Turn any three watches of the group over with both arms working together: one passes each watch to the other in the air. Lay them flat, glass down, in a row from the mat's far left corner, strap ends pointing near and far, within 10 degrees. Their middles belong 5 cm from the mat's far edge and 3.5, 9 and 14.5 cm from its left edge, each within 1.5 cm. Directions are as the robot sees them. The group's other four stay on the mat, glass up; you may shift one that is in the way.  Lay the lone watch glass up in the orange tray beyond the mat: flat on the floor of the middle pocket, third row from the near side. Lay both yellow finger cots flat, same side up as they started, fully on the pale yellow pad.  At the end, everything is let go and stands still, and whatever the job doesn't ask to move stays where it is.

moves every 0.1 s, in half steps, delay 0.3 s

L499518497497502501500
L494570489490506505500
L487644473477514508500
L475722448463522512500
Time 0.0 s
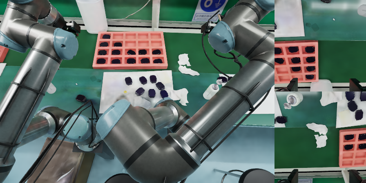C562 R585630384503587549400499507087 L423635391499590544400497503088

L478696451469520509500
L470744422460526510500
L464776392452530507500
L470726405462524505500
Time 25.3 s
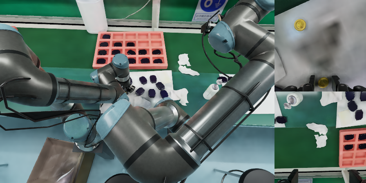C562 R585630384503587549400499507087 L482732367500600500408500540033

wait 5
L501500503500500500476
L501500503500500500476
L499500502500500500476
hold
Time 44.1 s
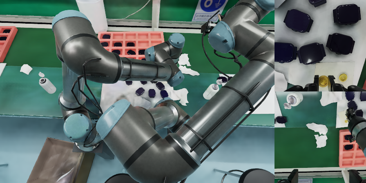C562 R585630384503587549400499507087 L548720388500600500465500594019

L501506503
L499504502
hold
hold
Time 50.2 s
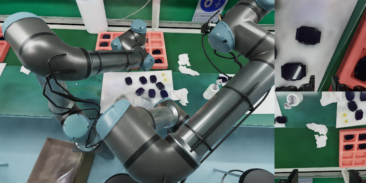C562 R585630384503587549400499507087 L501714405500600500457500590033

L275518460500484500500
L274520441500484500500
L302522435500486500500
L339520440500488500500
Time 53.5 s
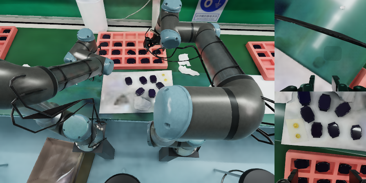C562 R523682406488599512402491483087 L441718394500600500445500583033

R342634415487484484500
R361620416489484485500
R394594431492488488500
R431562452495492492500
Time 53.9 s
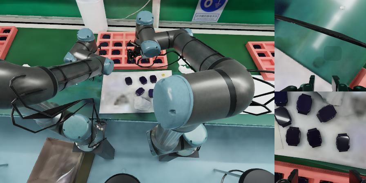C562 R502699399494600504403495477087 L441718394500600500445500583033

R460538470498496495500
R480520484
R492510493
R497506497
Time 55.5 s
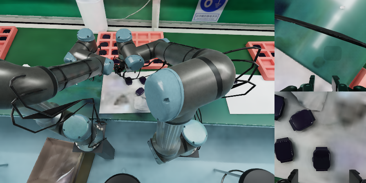C562 R486716389500600500404500472087 L441718394500600500445500583033

R504540495
R503520497
R503508499
R502504501
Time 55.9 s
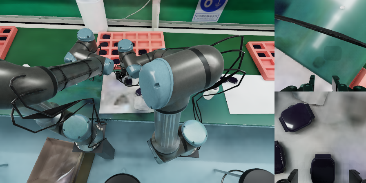C562 R487730387500600500404500471087 L441718394500600500445500583033

hold
hold
hold
hold
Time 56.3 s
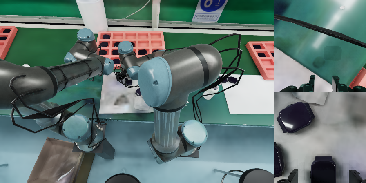C562 R487732387500600500404500471087 L441718394500600500445500583033

R502500501
hold
R502502501
R500504500
R500504500
R500504500
hold
R500502500500500500460
R500502500500500500460
R500502500500500500460
hold
R500500500500500500460
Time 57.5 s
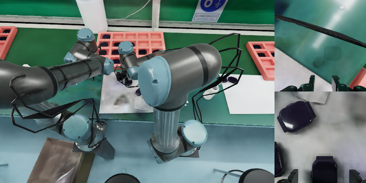C562 R488732387500600500404500471087 L441718394500600500445500583033

R500500500500500500460
R500500500500500500460
R500500500500500500460
R500494496500500500460
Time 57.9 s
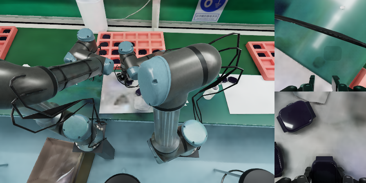C562 R488732387500600500404500471047 L441718394500600500445500583033

R500494496
R500494496
R499494497
R499496497
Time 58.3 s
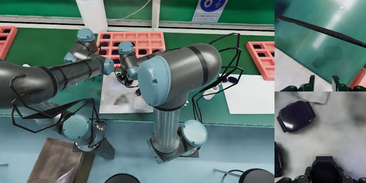C562 R488732387500600500404500471046 L441718394500600500445500583033

R498488499
R500480500
R500470500
R499460502
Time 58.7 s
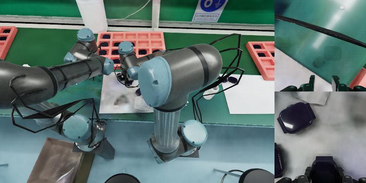C562 R488732387500600500404500471046 L441718394500600500445500583033

R499462502
R500458504497498507490 L508488501502500494540
R502454507494498515490 L516476502507500488540
R502448511487496529490 L532464501516500476540
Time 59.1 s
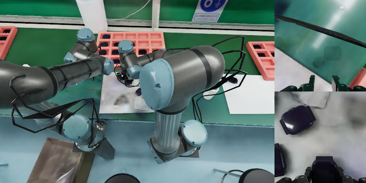C562 R488729386500600500404500471046 L441718394500600500445500583033

R504444517482496540490 L545454505521500467540
R505440519476494551490 L556450504526500461530
R507438522474494556490 L562446505528500455515
R508436524474492561490 L564444506531500454505
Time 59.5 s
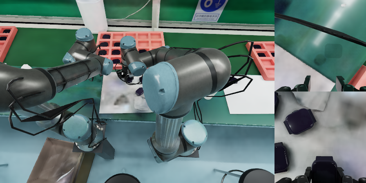C562 R488724387494600497405494470046 L442716395504600503445500583055

R508436524474492561490 L565442504531502452505
R510434525474492563490 L565442504531502452500
R510434525474494563490 L565442504532502450500
R510434525474494563490 L567442504532502450500
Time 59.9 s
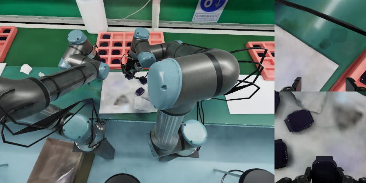C562 R489717389473595486410470469046 L449710395522597514445501583077

R510436525474494563490 L567440504532500450500
R510436525474494563490 L565440504531500452500
R510436525474494563490 L565440504531500452500
R511436526472494562490 L565442504531502452500
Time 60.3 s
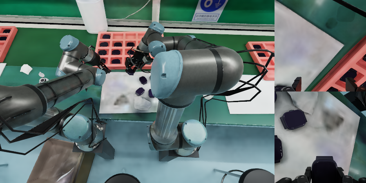C562 R489709391451583474422445471046 L457704396541588526445501584077

R511436526472494562490 L564442501531502452500
R511436528472494562490 L564442501531502452500
R513434528472494562490 L564440501531502452500
R513434528472494562490 L564440501531502452500
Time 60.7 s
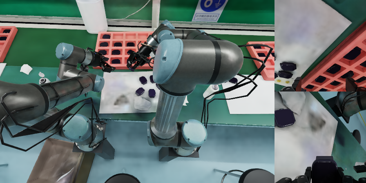C562 R491700393431561462442421478046 L466696397559572538446501584077

R513434527472494562490 L565440499531502452500
R513436527473494560490 L565440499532502450500
R513436527473496560490 L565440499532502450500
R515436527473496560490 L563440498532502450500
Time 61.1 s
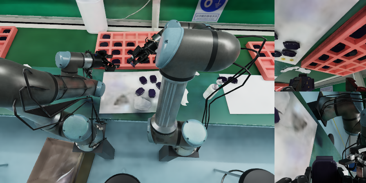C562 R492693396420540455462409486046 L473690397570556545446500584077

R515436527472496562490 L563442497531502452500
R513444527477496555490 L555448496527502457500
R512452524479496548490 L548454497523502462500
R510468519485498533490 L533468498516500474500
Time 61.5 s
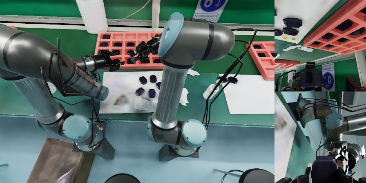C562 R493685398415514449486401496046 L481683398579534550446500584077

R508480514490498522490 L522480500511500483500
R503492508496500511490 L513488501505500491500
R502498505498500506490 L506494500
L504496501
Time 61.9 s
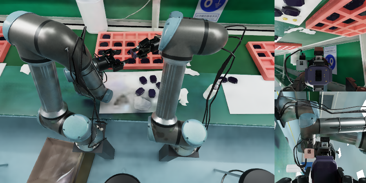C562 R494679400415492447507400505046 L486678397584516552447500585077

hold
hold
hold
L511500504
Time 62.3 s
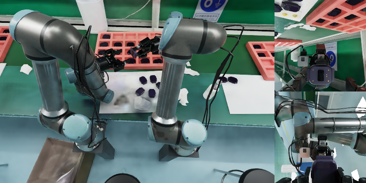C562 R495678401416488447510401506046 L487677397584513553447500585077

L521502508502500501500
L530504512
L537504516
L540504518
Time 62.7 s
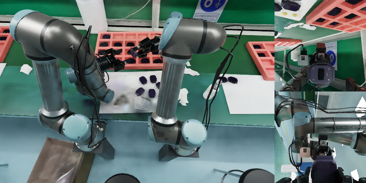C562 R495678401416488447510401507046 L488677398584512553447500585078

L541504520
L539506521
L537506521
L531506519
